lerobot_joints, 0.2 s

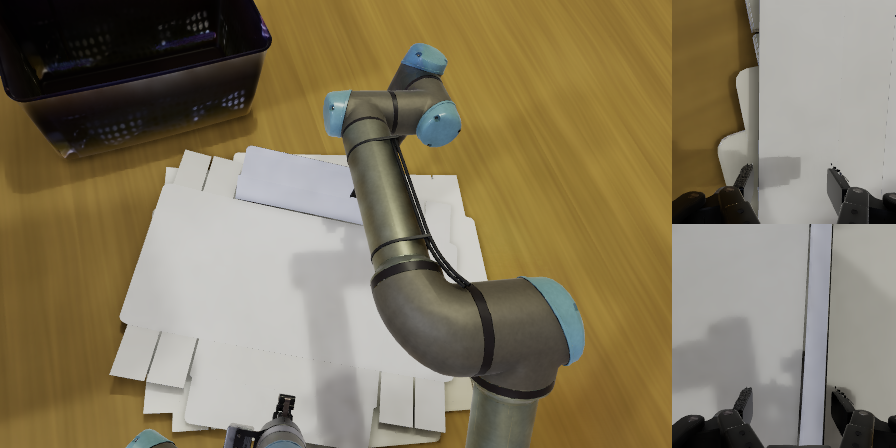R joints -87 -133 -57 -96 106 102, 704 -258 153, -27 26 -93, 94 -14 -31, 67. L joints -129 -89 -146 -19 98 65, 237 -82 59, 31 -7 -95, 93 -21 32, 62. Camera 136 -5 1114, 43 -18 -88, -8 -98 16
{"right_j1.pos": -86.6, "right_j2.pos": -133.2, "right_j3.pos": -57.0, "right_j4.pos": -96.1, "right_j5.pos": 106.0, "right_j6.pos": 102.1, "right_grip.pos": 77, "left_j1.pos": -129.4, "left_j2.pos": -88.8, "left_j3.pos": -146.2, "left_j4.pos": -18.9, "left_j5.pos": 97.7, "left_j6.pos": 64.9, "left_grip.pos": 71}

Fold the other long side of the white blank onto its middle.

{"right_j1.pos": -86.5, "right_j2.pos": -132.8, "right_j3.pos": -57.9, "right_j4.pos": -95.6, "right_j5.pos": 106.0, "right_j6.pos": 102.2, "right_grip.pos": 77, "left_j1.pos": -129.4, "left_j2.pos": -88.8, "left_j3.pos": -146.2, "left_j4.pos": -18.9, "left_j5.pos": 97.7, "left_j6.pos": 64.9, "left_grip.pos": 71}
